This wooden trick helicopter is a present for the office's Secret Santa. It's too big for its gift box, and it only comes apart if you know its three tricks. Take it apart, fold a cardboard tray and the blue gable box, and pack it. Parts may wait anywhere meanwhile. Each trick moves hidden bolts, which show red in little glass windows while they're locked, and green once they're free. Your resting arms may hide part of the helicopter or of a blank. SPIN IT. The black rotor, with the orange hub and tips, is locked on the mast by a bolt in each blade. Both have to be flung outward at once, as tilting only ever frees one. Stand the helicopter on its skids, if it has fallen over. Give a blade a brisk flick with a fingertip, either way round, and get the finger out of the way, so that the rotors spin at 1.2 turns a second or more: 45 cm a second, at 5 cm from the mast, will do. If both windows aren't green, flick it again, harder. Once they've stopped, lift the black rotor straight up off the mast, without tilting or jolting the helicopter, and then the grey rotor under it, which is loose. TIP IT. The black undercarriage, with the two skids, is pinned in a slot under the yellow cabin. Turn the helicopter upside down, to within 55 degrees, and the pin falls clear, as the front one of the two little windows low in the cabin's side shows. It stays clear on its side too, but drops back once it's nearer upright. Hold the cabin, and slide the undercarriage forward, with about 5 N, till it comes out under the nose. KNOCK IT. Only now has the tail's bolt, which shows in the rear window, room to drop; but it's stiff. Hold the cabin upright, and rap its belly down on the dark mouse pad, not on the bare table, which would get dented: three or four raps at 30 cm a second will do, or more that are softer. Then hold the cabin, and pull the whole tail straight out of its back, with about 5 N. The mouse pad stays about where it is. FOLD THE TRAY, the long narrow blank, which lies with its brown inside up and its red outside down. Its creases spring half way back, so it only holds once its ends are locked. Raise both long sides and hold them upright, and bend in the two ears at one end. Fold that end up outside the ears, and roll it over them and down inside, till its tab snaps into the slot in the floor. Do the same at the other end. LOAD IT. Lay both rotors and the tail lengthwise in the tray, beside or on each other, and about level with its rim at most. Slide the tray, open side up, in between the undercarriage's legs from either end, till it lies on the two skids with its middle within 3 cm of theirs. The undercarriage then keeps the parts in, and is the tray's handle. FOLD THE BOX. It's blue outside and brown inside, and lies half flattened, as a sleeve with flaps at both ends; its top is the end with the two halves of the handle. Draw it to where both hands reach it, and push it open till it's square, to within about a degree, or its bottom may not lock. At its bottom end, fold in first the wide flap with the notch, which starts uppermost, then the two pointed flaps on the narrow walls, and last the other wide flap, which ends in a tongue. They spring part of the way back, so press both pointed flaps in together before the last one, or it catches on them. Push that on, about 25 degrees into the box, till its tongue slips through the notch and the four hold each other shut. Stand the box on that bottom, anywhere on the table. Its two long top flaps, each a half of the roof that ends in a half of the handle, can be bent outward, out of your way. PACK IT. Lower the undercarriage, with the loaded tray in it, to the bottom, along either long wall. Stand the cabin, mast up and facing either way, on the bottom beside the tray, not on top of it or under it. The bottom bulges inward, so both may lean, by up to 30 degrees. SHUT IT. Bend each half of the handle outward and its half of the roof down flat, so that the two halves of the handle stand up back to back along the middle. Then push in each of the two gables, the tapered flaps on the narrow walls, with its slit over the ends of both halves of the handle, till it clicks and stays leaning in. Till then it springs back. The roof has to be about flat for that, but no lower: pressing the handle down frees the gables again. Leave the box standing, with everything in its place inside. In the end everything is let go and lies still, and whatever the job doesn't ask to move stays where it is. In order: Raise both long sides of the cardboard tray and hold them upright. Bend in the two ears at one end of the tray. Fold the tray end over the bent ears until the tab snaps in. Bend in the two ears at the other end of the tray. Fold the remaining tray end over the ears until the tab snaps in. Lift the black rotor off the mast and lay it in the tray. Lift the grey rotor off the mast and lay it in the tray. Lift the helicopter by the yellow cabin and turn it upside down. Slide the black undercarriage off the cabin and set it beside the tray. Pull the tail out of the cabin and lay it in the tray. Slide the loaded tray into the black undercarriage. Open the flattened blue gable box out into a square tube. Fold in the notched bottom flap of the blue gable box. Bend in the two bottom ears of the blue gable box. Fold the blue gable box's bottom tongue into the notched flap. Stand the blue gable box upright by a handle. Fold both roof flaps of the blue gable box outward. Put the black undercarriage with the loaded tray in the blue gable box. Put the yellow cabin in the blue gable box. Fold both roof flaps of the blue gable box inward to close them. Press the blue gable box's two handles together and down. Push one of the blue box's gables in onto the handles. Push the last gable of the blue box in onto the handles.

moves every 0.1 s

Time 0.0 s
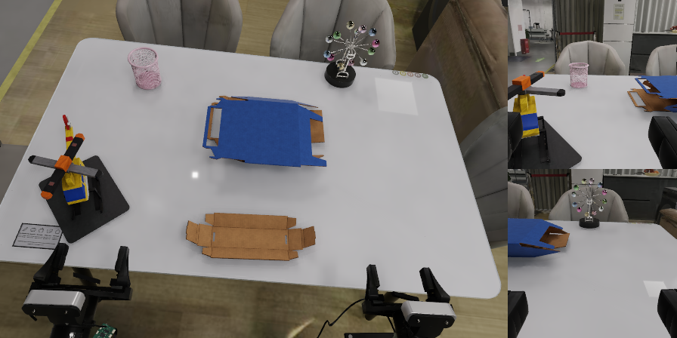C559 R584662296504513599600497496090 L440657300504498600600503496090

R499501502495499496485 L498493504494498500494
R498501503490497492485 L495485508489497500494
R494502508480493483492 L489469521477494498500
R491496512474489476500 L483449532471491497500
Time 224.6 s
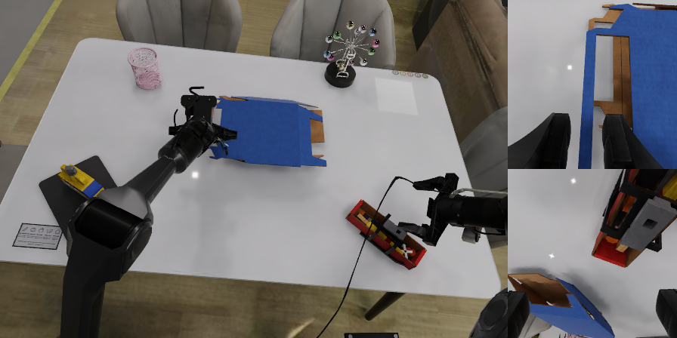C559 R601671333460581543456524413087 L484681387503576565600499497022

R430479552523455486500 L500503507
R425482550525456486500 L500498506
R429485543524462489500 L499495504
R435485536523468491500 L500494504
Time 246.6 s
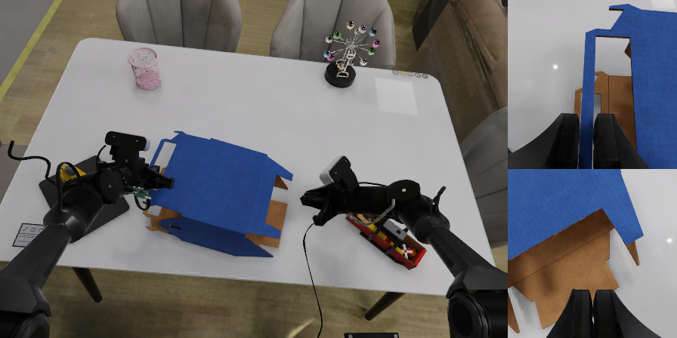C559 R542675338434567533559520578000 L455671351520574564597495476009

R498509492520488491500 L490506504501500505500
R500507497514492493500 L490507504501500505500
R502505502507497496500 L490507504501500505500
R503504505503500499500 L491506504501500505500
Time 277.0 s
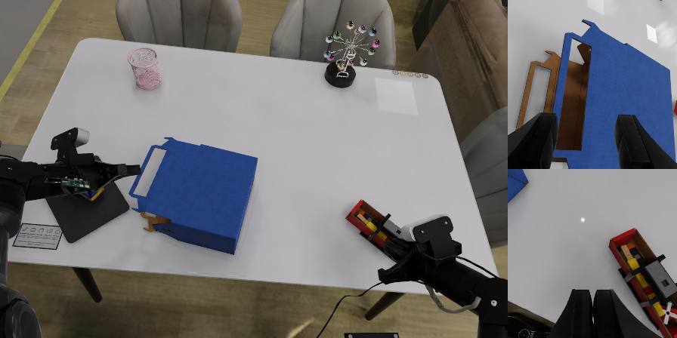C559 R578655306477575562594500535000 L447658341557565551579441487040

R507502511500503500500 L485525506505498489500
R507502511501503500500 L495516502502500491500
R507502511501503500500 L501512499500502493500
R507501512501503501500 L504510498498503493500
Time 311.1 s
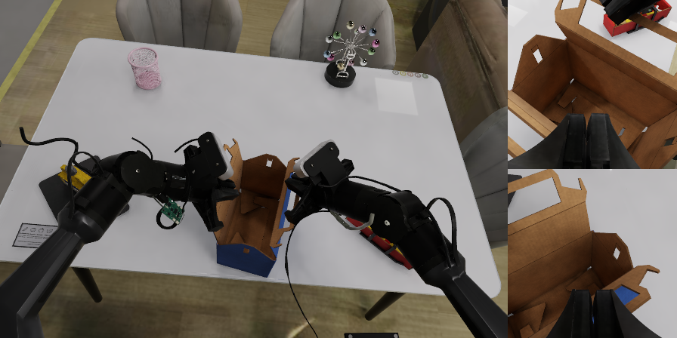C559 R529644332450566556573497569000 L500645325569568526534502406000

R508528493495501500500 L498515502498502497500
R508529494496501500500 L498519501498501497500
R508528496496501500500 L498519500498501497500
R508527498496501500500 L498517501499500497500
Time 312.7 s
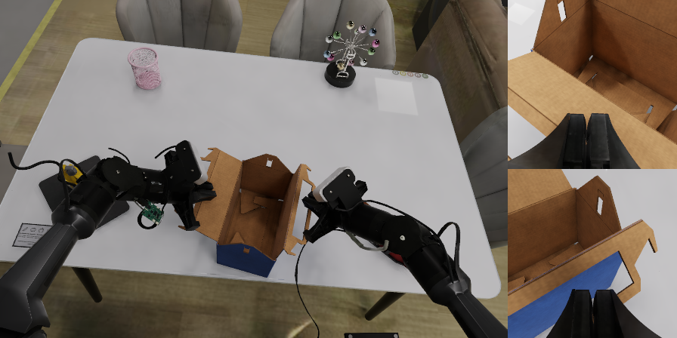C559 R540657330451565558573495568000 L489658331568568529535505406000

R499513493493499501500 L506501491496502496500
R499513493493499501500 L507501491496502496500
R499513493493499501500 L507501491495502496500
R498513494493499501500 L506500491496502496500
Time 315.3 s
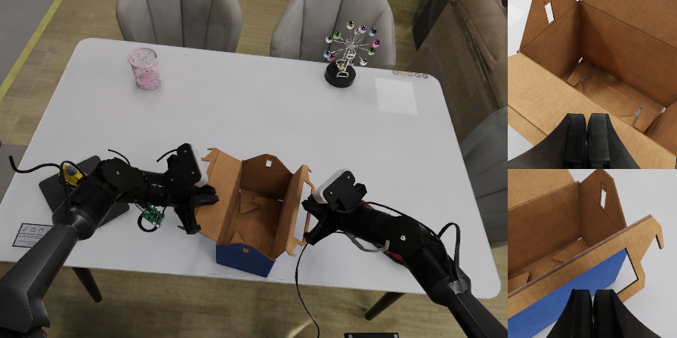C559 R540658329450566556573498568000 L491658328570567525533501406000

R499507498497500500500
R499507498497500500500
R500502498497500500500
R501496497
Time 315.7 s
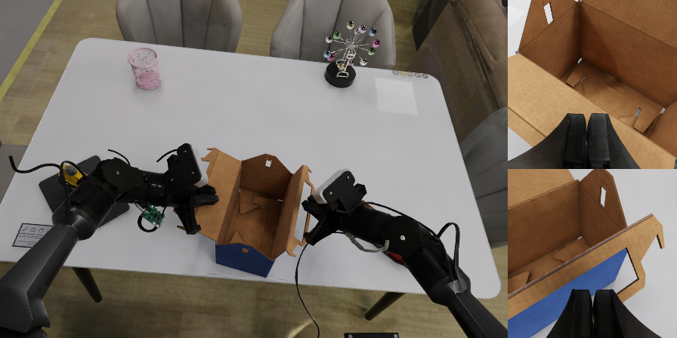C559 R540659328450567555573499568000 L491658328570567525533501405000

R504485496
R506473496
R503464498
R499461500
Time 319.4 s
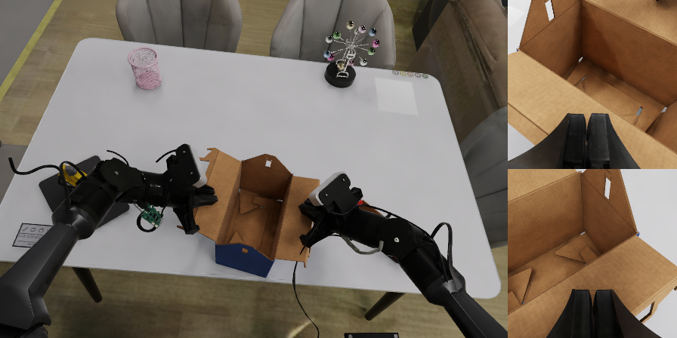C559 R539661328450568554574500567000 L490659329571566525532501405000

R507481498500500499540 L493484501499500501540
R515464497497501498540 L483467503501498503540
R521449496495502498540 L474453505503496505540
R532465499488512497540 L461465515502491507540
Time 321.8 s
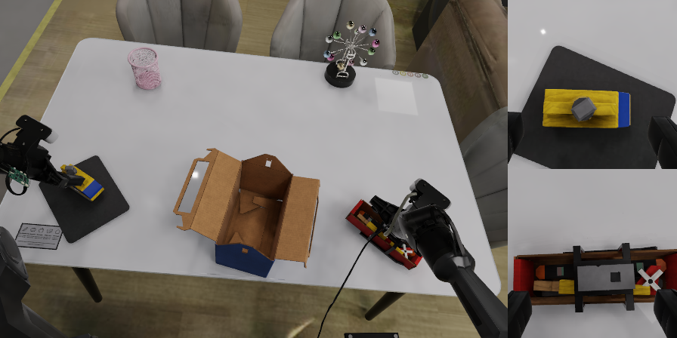C559 R596678324528589536572506430084 L405676351529588538584495446089

R509503499497498494500 L495492501501500505500
R509503499497498494500 L495492501501500505500
R509503498497498494500 L494492501502500505500
R509503498497498494500 L494492501502500504500
R509503499497498494500 L495492501502500504500
R509503499497498494500 L495492501502500504500
R509503498497498494500 L495492501502500504500
R509503499497498494500 L496492501502500504500
R509503499497498494500 L496492501502500504500
R509503498497498494500 L496492501502500504500
R509503498497498494500 L496492501502500504500
R509503499497498494500 L496492501502500504500
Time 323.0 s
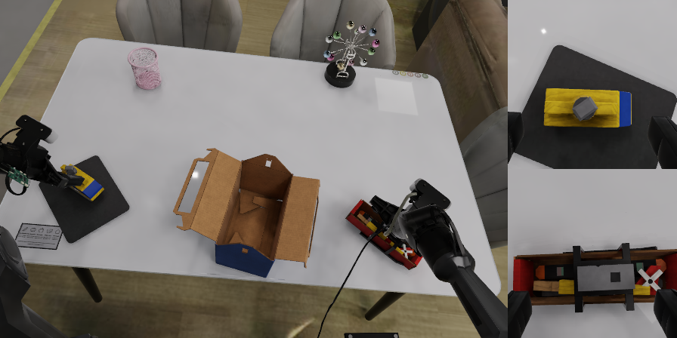C559 R596678324528589536572505430084 L405676351529588538584496446089

R509503499497498494500 L496492501502500504500
R509503499497498494500 L496492501501500504500
R509503499497498494500 L497494500
R509503498497498494500 L498495500
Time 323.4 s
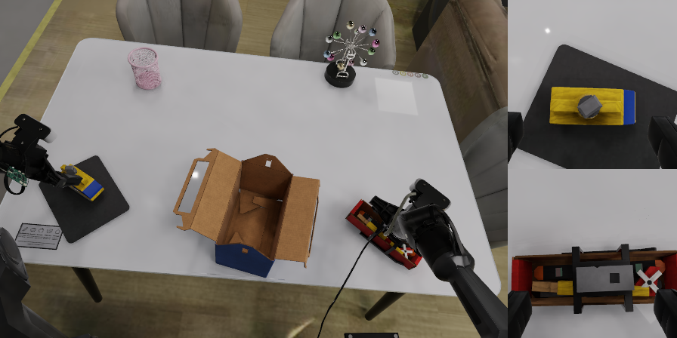C559 R597678324529589535572504431084 L404676351527588538584498446089

R508502498498498494500 L499496500
R506502498498499496500 L499495500
R504502498498499497500 L499495500
R503501498 L499495500
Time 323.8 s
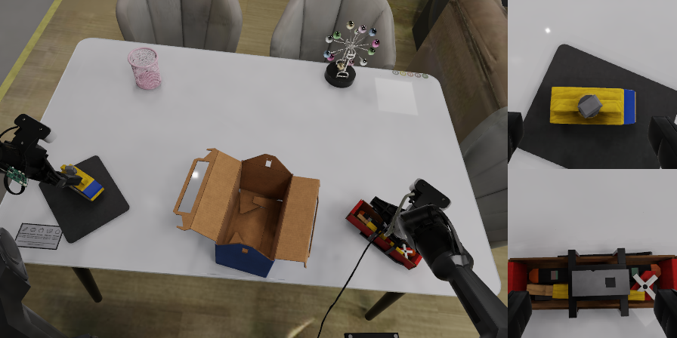C559 R597678324530589535573502431084 L404675351527588538584498445089

R503501498 L499496500
R503501498 L499496500
R503501498 L499496501
R503501498 L499497501
R503501498 L499497501
R503501498 L500498500
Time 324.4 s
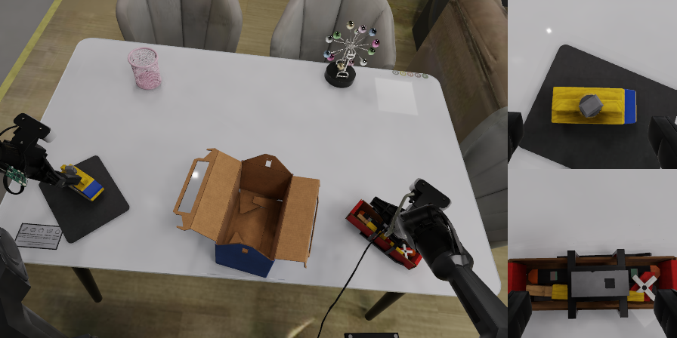C559 R598678324531588535573501432084 L404675351526588539584499445089

R502501498 L500498500
R501501498 L500498500
R501501498 L500498500
R501501498 L500498500
R501501498 L500498500
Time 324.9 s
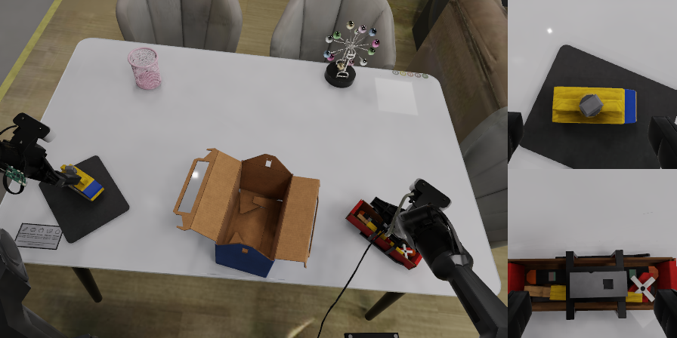C559 R598678324531588535573501432084 L404675351526588539584499446089

R501501498
R501501498
hold
hold
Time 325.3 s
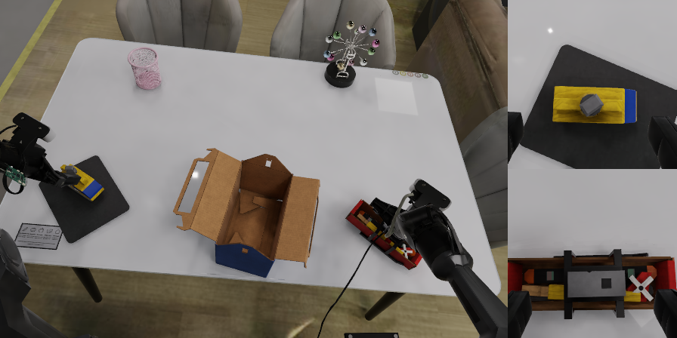C559 R598678324532589534573500432084 L404674351526588539584499446089

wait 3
R501507502
R502515503
R504522506
R505525509
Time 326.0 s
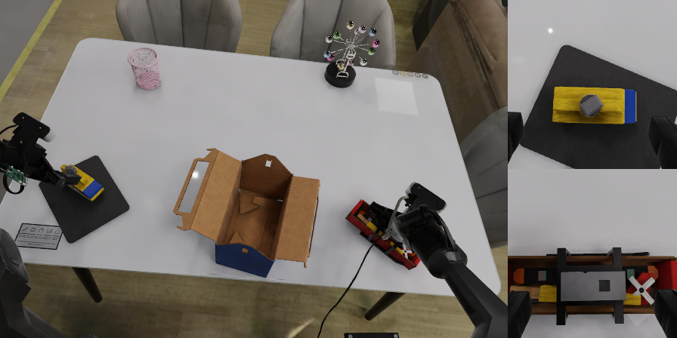C559 R599684324532589532574497433084 L404674351526588539584499446089

R507523511503502501500
R507521511503502501500
R504512509503502501500
R502504506503501502500
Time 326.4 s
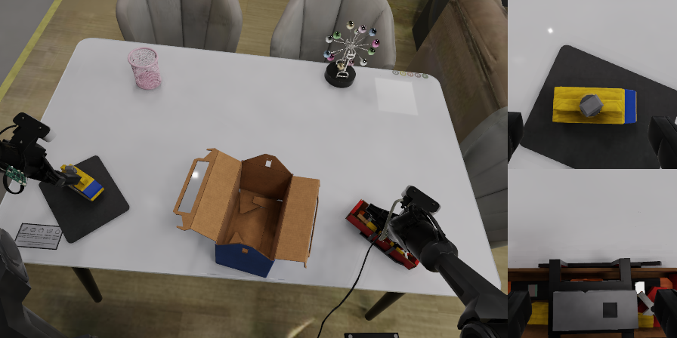C559 R601690326533589532574497432084 L404674351526588539584499446089

R501499503502501502500
R500498502
R500499501
R499499501
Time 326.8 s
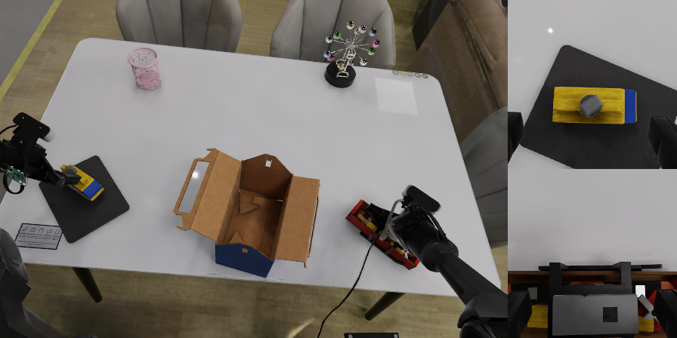C559 R601690327533589533574498433084 L404674351526588539584499446089

R499498501502502502500
R499498502502502502500
R499498501502502502500
R499498502502502502500
R499499501502502502500
R499499501502502502500
R499498502502502502500
R499498502502502502500
R499498502
R499498502502502502500
R499498502
R499498502
R499498502
R499498501
R500498501
hold
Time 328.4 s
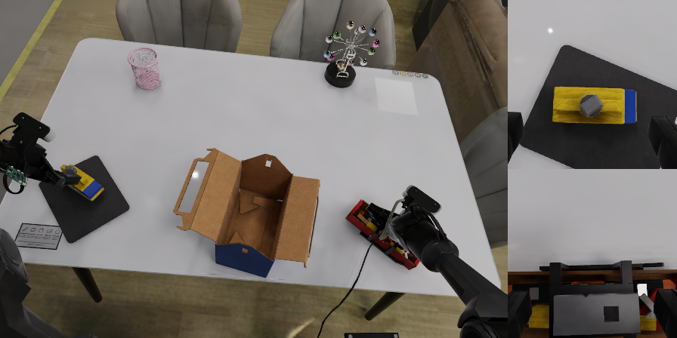C559 R601690327532589533573499432084 L404674351526588539584499446089

R500498501
R500498501
R500498501
R500498501501500500492
R500498501501500500492
R500498501501500500485
R500498501500500500485
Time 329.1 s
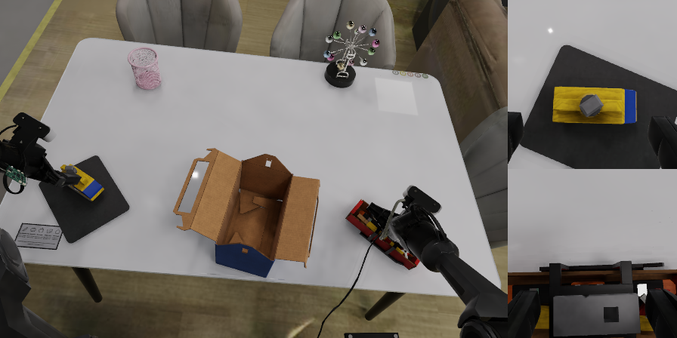C559 R601690327532589533573500431072 L404674351526588539584499446089

R500498501500500500485
R500498501500500500485
R500498501500499499485
R500498501500499499485
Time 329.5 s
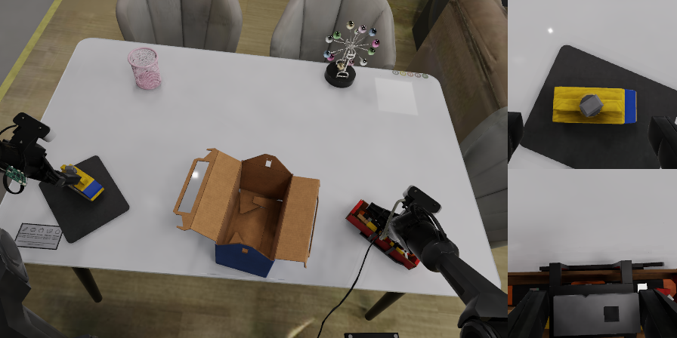C559 R601690327532589533573500431059 L404674351526588539584499446089

R500498501501499499492
R500498501501500499492
R500498501500500500492
hold
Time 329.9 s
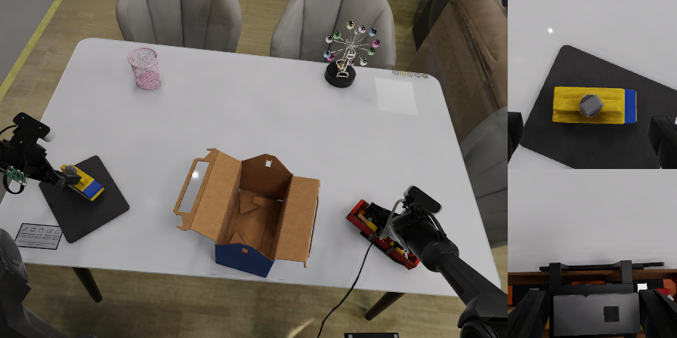C559 R601690327532589533572500431059 L404674351526588539584499446089

hold
R500498501
R500498501
R500498501
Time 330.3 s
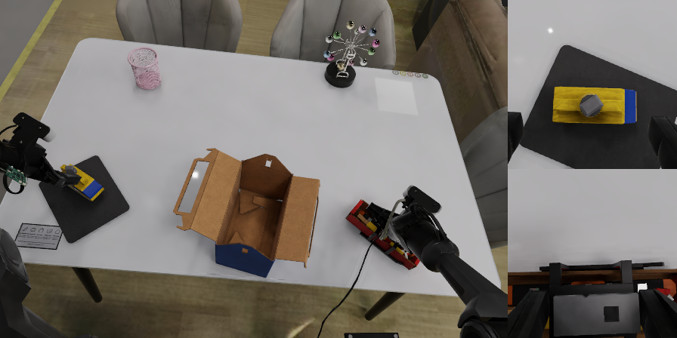C559 R601690327532589533573500431059 L404674351526588539584499446089

R500482501
R500466500
R499452500502497499490
R497447501503494498490
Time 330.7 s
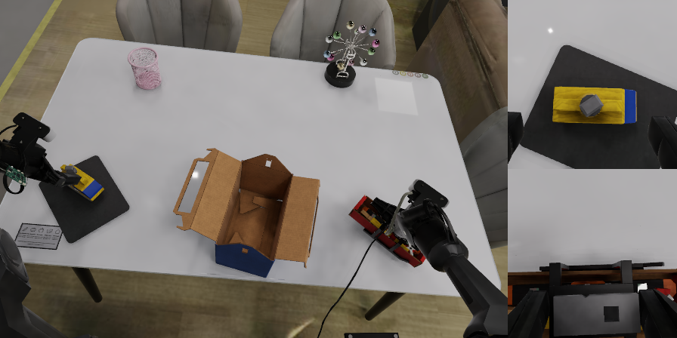C559 R601684326532589533573499431059 L404674351526588539584499446089

R494446501504488498490
R491446500505483497490
R487445500507477496490
R486443501509474496490
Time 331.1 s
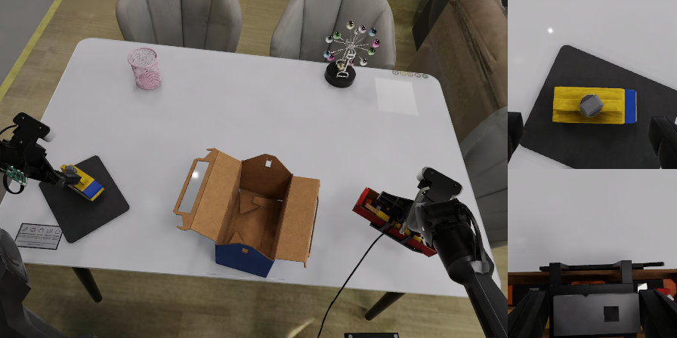C559 R598668326527587540582500443059 L404674351526588539584499446089

R485442503510473496490
R484441504510472496490
R483445505510473496490
R482450505510474497490
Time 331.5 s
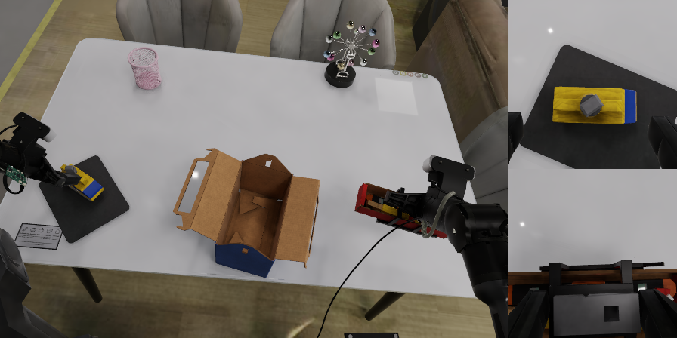C559 R593650326515583553596500473059 L404674351526588539584499446089

R477456505510474498490
R473460506511473499490
R466466506511471499490
R462470507511470500490
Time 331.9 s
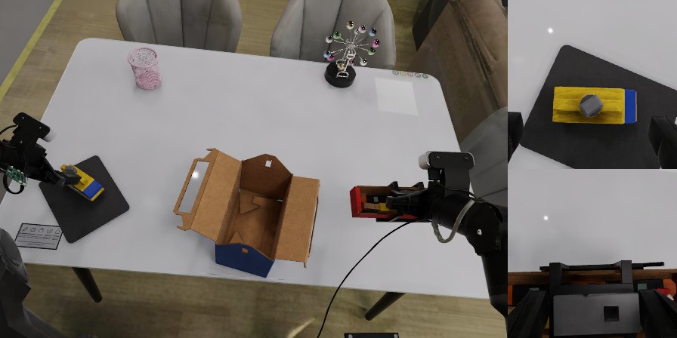C559 R587641326502581559600498499059 L404674351526588539584499446089

R457475507511470501490
R454479507511470502490
R453481506511471503490
R451481506511471503490
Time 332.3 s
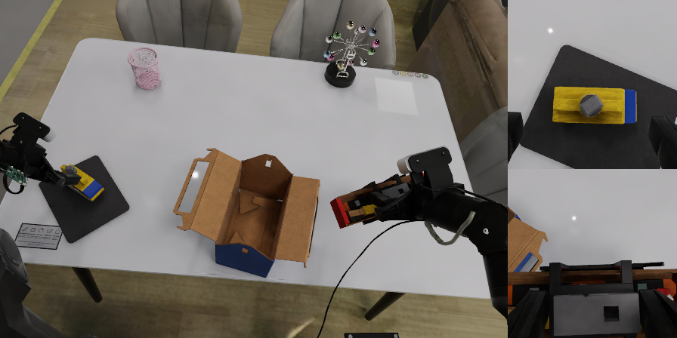C559 R575638326483578560595496531059 L404674351526588539584499446089

R451482506510472504490
R450483507510472504490
R450485507508472505490
R450485507508472505490
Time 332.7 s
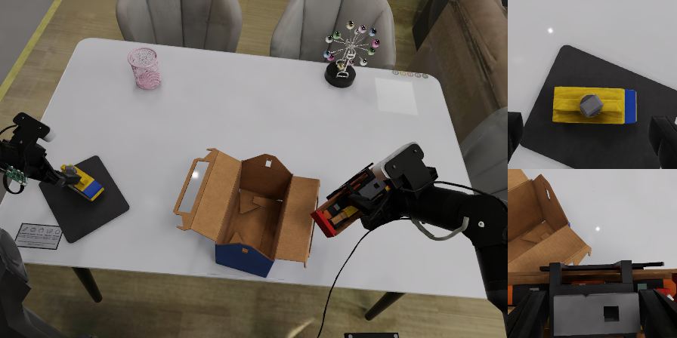C559 R561636326463575556578492562059 L404674351526588539584499446089

R449484505507472506490
R449484504507472506490
R448484503506472506490
R447484503506472507490
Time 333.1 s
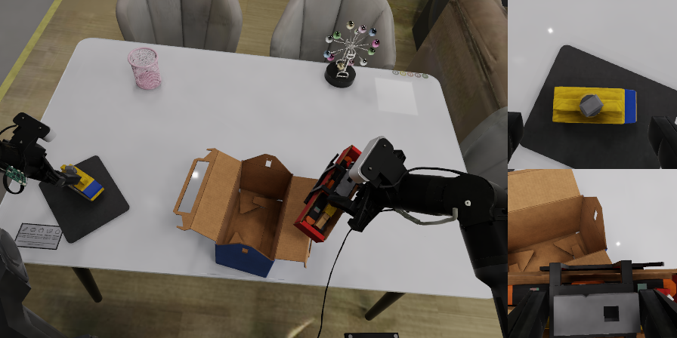C559 R548634327449573545555488583059 L404674351526588539584499446089

R445485503506475506490
R445485502505477506490
R444486503505483504490
R444486503504488503490
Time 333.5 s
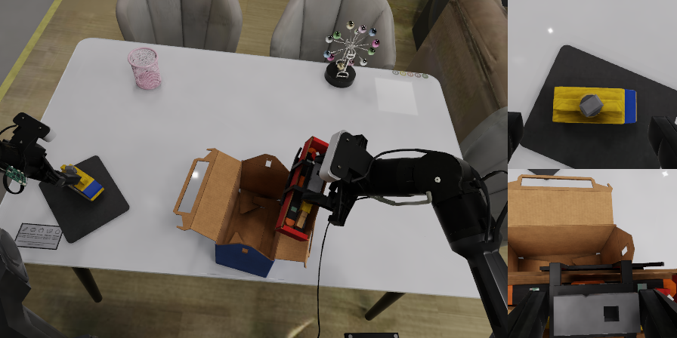C559 R535634329441573535535484592059 L404674351526588539584499446089

R444487504504493502490
R445487507505497501490
R451490508505499502490
R456494507505500503490
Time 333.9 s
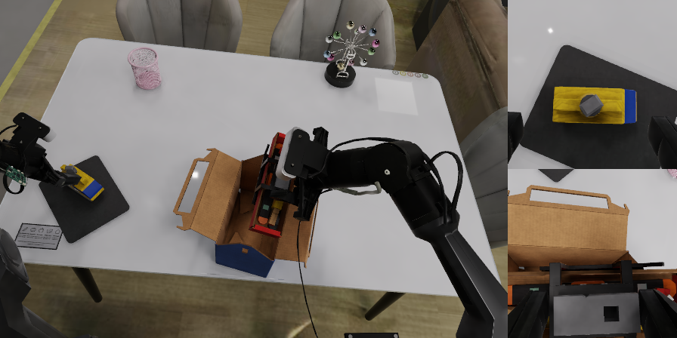C559 R521635330444577531525480595059 L404674351526588539584499446089

R470491505504500505490
R480487503503501507490
R486482502503501508490
R488481501503501509490
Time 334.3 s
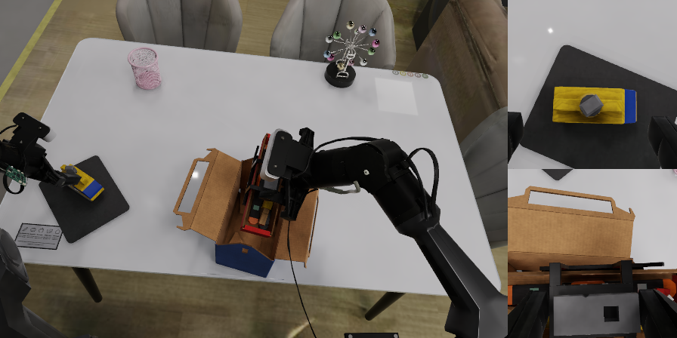C559 R516638331446578531523479595059 L404674351526588539584499446089

R489481502503501508490
R489481501503501508490
R489481501503502509490
R490482500503502508490
